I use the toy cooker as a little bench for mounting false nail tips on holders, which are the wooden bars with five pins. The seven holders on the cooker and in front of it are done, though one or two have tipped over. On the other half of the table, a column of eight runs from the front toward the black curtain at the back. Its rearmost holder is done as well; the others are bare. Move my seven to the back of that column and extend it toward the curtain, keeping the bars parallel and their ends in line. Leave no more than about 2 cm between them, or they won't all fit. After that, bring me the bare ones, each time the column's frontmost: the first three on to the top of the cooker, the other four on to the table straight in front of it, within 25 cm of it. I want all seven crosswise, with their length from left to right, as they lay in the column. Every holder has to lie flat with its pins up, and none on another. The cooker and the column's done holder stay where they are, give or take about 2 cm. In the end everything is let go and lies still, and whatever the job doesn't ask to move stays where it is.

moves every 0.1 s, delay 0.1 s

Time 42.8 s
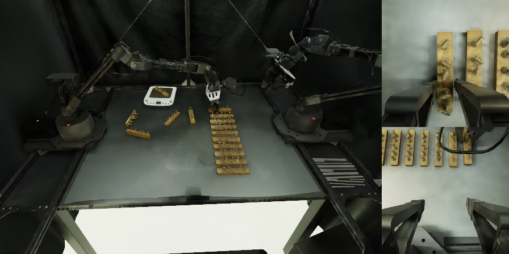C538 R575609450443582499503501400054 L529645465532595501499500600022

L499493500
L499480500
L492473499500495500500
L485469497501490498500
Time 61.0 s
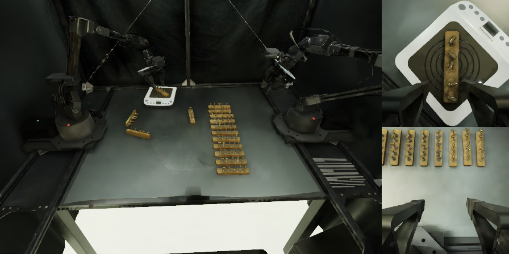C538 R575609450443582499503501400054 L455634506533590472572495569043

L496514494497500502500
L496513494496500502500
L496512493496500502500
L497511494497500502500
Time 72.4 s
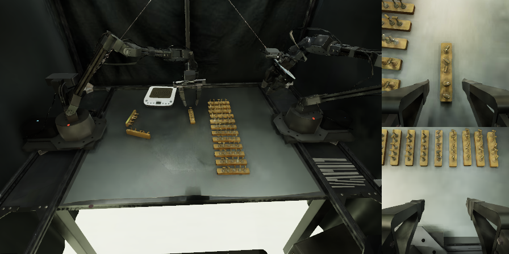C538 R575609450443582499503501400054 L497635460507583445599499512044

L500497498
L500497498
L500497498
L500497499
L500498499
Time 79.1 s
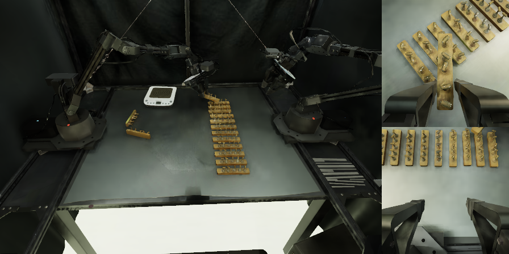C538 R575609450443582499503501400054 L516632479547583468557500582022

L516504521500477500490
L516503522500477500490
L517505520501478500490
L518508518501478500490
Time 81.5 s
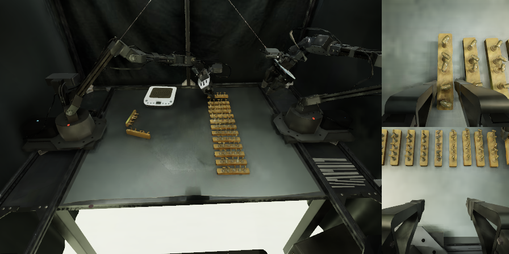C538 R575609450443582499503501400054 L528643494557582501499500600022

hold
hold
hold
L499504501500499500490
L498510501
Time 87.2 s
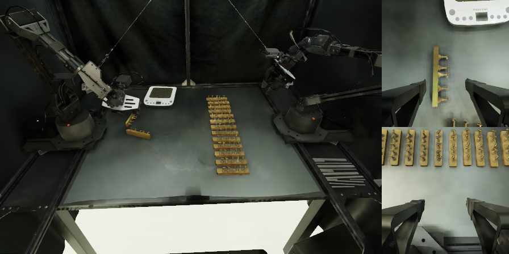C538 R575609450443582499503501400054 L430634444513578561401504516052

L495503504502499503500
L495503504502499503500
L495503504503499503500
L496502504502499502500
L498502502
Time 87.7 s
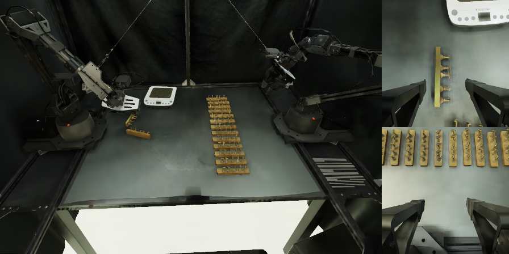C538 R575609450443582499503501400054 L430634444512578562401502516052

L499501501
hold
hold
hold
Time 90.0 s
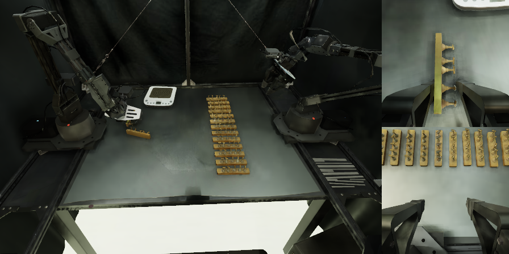C538 R575609450443582499503501400054 L429646445511577563401501516027

L500500500500500500474
L500488500
L500476500
L500469500
L503467499
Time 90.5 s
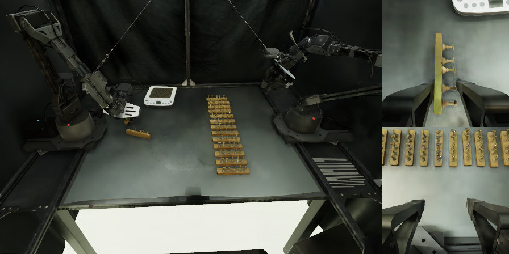C538 R575609450443582499503501400054 L428642445510577563401500516027

L504478499
L505488498
L506495498
L506496498
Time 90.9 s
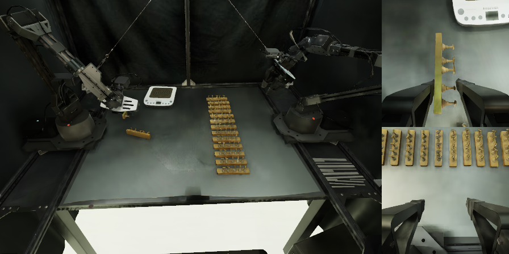C538 R575609450443582499503501400054 L427636445510577563401500515027

L507497498
L507497498
L505498498
L503499499
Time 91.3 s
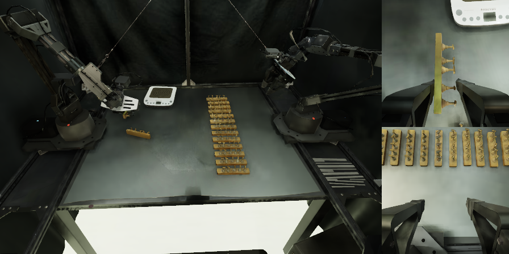C538 R575609450443582499503501400054 L428635445510577563401501515027

L502499499
hold
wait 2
L508497500495505495490
L515494500490510491490
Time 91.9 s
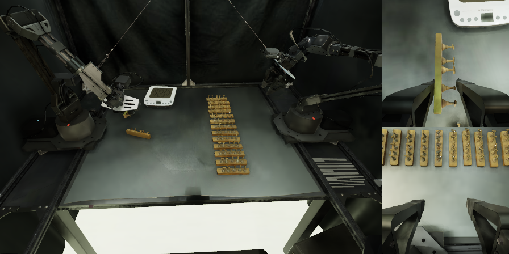C538 R575609450443582499503501400054 L429634444512578562401502517027

L518493503487511488490
L517494505485511487490
L515495504485510488490
L514495503486509488490
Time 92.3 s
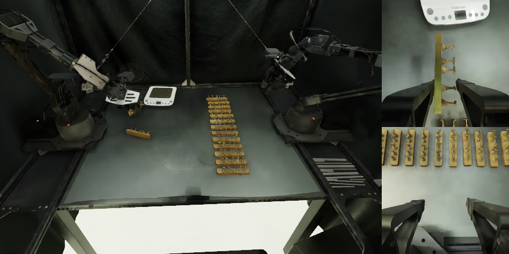C538 R575609450443582499503501400054 L437631445532583546407519531027

L513496502488507489490
L511497501489505491490
R488498501500500500493 L509497501490504492490
R475496501500500501493 L509496501491503492490
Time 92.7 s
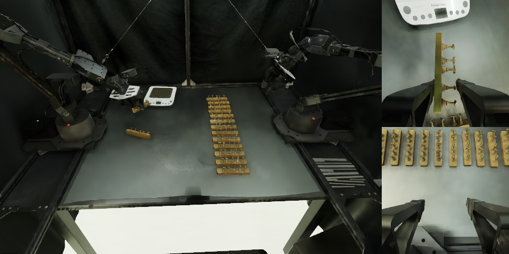C538 R575609450443582499503501400053 L442630445546584530414533538027

R465495501 L510495502491502492490
R461495503 L510494502492502492490
R460494504 L512493504492501492490
R460494505502499502500 L512493504491500492490
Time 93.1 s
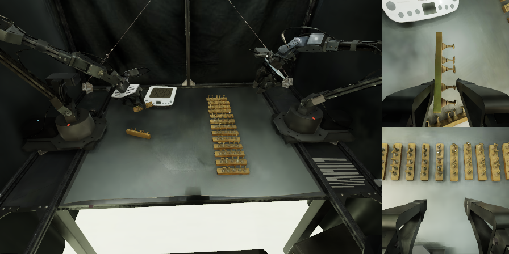C538 R563608450442582498503499400048 L444629444553583519420542543027

R460494505502499502500 L512493504491500492490
R460494506 L512492505491500492490
R459493505502500502500 L513491505491501492490
R458492505502500503500 L514491505490502491490
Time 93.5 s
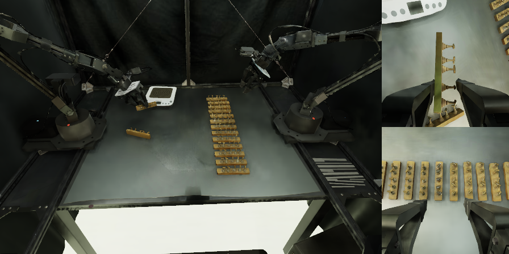C538 R549608450442581497504499400048 L447627445560580509426551544027

R458492504502500503500 L517489506487504489490
R458491504502500503500 L520487506485506488490
R459491504502500503500 L522486506484507487490
R459491504502500504500 L523485505484508486490
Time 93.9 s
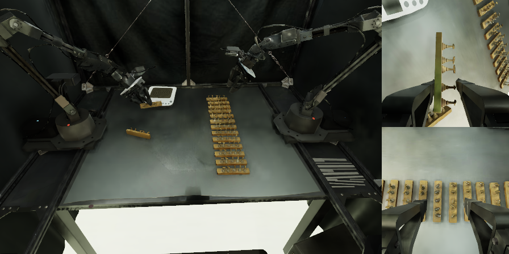C538 R537608450441581497504499400048 L452625445567574493435563543027

R459490504502500504500 L523485506484509486490
R458489504501500504500 L522485506484509486490
R458489504501500503500 L522485506484510486490
R458489504502500503500 L521485506484510486490
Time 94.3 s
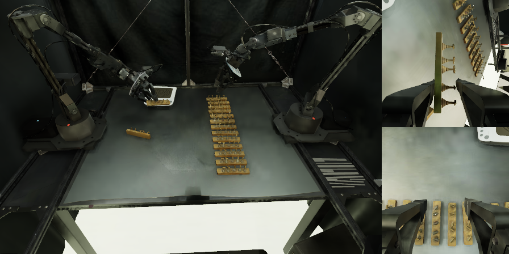C538 R521607451440580496504499400048 L460621445575557468454581536027

R458489503502500504500 L521485506484510486490
R458488503502500504500 L521485506485510485490
R472488503502500504500 L514488506490505490490
R475488502502500504500 L513488506491505490490
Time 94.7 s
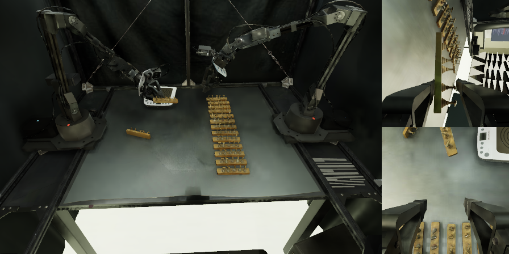C538 R508607451439579496504499400048 L467618445576538447471592525027

R475488503502500504500 L514488507491505490490
R475488503502500504500 L514488506491505490490
R478489502501500504500 L513488505491505490490
R481489502501500504500 L513488504492506490490
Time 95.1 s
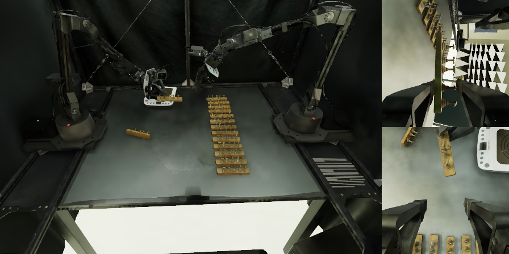C538 R501607451439579496504499400048 L471616446574524438482597516027

R483487502501500504500 L512488503493505491490
R486487502501501504500 L511489502494504492490
R489487501502501504500 L510491502494504492490
R490488501502500504500 L510493502495504492490
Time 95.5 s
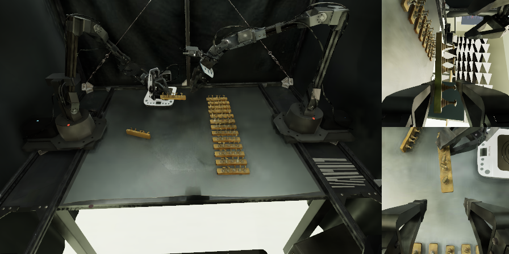C538 R496608451438579496504498400048 L474614447571512431491599508027

R491488501502500504500 L510494502495504492490
R490488502502500504500 L510494502495503492490
R492488501502500503500 L507494502497502494490
R495487501502500503500 L504493502499500496490
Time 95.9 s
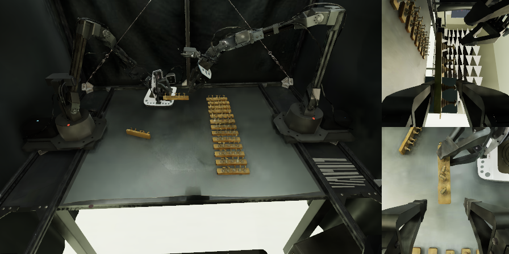C538 R494609451438578497504499400048 L477615447567503426497600501027

R496486501501500503500 L503493502
R497486500501500504500 L503492502500498497490
R497486501501500504500 L502492502
R497486501502500504500 L502492502
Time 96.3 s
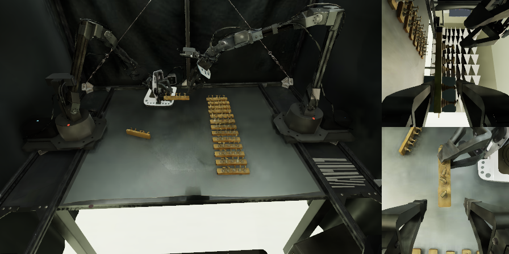C538 R493609451438578497504499400048 L477615447567501426498600500027

R498487501502499503500 L501494501
R499488501502500503500 L501495500
R499491501 L500495500
R500495500 L500497500
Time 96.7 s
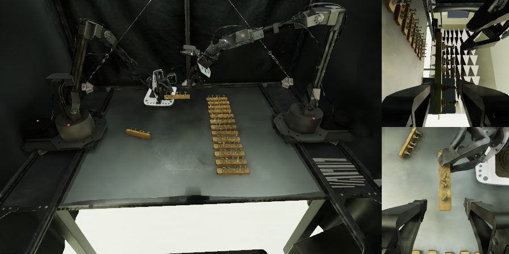C538 R493606452436577498504500400048 L478614448568500427500600500027

hold
hold
hold
hold
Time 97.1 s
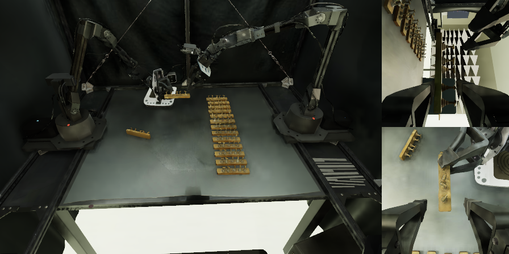C538 R493605452435576498504501400048 L478613448568500427500600501027

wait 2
R494511499
R489518499499499499500
R487525499
R487524500
R488519500
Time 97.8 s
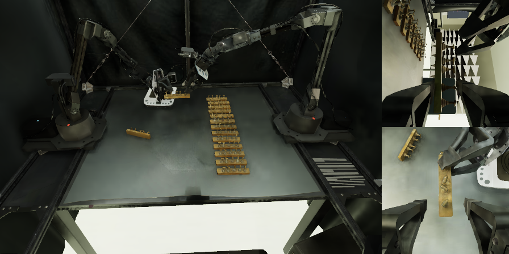C538 R490609451435576497504500400048 L478613448568500427500600500027

R490517500
R491514500
R492512500
R494511500
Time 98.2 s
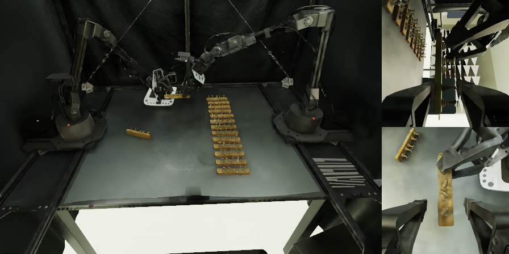C538 R487613451436576497504499400048 L478613448568500427500600500027

R494510501
R494511500
R494511500
R496508500
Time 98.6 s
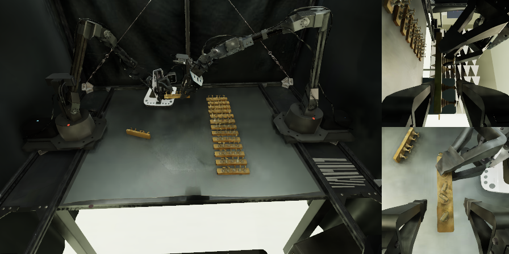C538 R485615451436576497504499400048 L478613448568500427500600500027

R497506500
R498506500
R499505500
R498505500
R498505500
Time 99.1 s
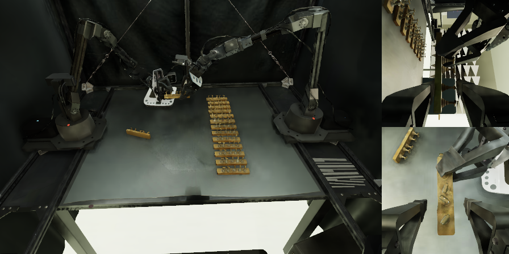C538 R485616451436576497504499400048 L478613448568500427500600500027

R499503501
R500502500
R500501500500500500460
R500501500500500500460
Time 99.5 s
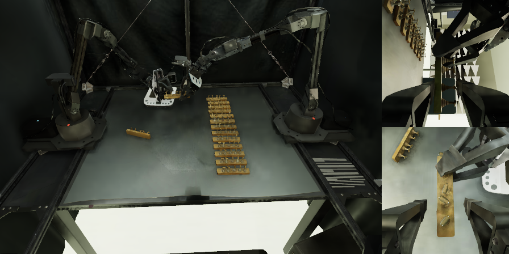C538 R484617451436577497504500400041 L478613448568500427500600500027

R500501500500500500466
R501501501500500500479
R501501501500500500479
R500500501500500500479
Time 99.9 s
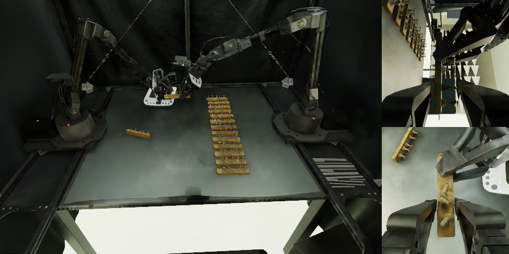C538 R484617451436577497504499400022 L478613448568500427500600500027

hold
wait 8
L500500500500500500525
L500500500500500500525
L500500500500500500520
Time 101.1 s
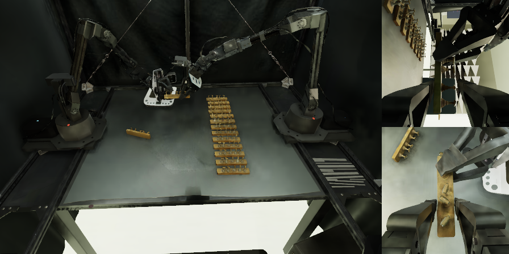C538 R484617451436577497505500400022 L478613448568500427500600500039

hold
hold
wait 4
L491500509
L484500518
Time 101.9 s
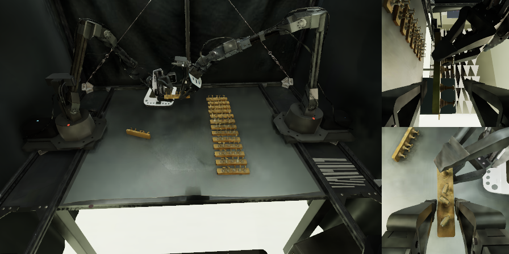C538 R484617451436577497505500400022 L477613448568500426500600500050

R507501507 L479500527
R515504515 L477500532
R523507523 L482501525
R528506528500503501490 L487502519
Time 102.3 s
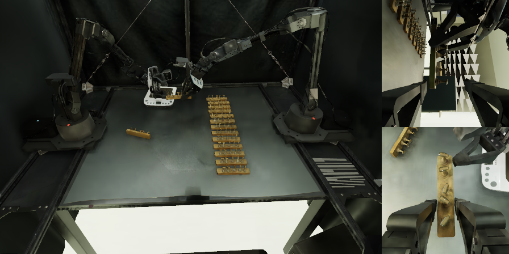C538 R487619453437577496506500400022 L471612454568500426501600501050

R530506529499503501490 L493503511
R529505528 L497503507
R530507527 L499503505
R530508526 L499503505
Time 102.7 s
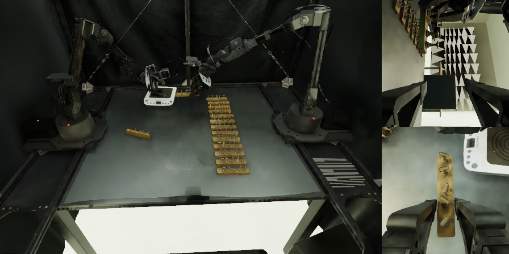C538 R496622464436577498505501400022 L468612457567500426501600501050

R530507526 L499503505
R530508526499502500490 L499503504
R529508525 L500502502
R529508525
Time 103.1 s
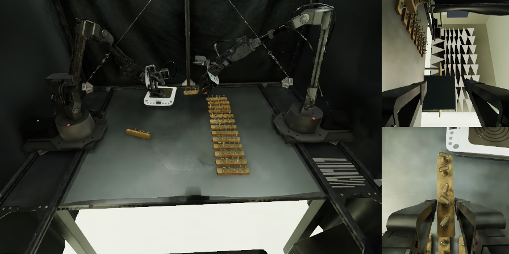C538 R506625475436577498504502400022 L468613458568500426501600501050

R530509525
R530508525
R530509524498502500490
R530511523
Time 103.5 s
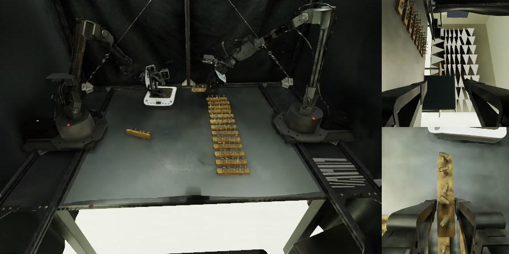C538 R515627485436577500503502400022 L468613458568500426500600500050

R530513523
R530515523497501500490
R530515523497501500490
R529515522497501500490
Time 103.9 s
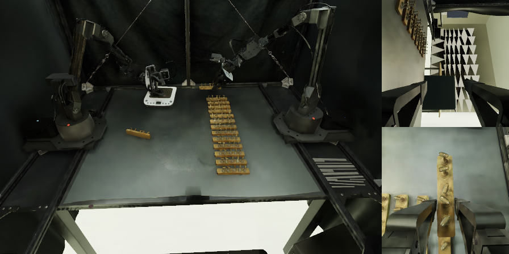C538 R525630495435576501502503400022 L468613458568500426500600500050

R519511513497501499490
R514512510
R512513510
R512514511
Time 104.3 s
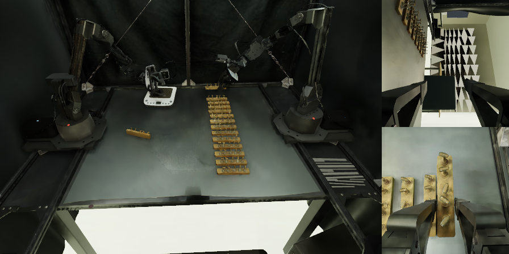C538 R532634502436577501501502400022 L468613458568500426500600501050

R509510508
R504511503
R502513500
R501513499
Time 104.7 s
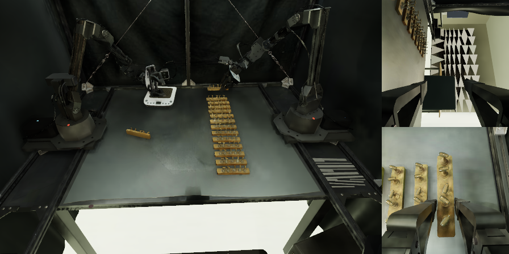C538 R535637505436577501501502400022 L468613458568500426500600501050

R501512498
R502511498
R502511498
R502512498
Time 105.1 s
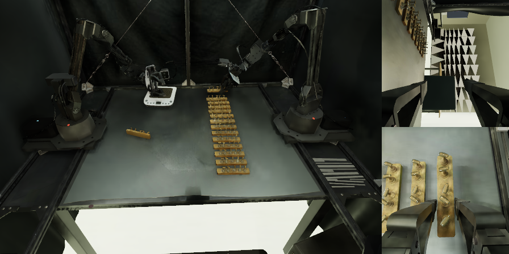C538 R535640505436577501502502400022 L468613458568500427500600500050

R501512497
R501510496
R502507495
R502505495
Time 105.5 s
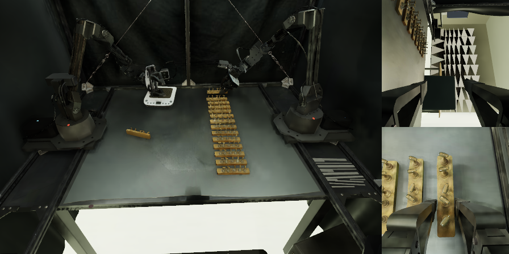C538 R535642506436577501501503400022 L468613458568500427500600500050

R502505495
R502505495
R502505495
R502504496
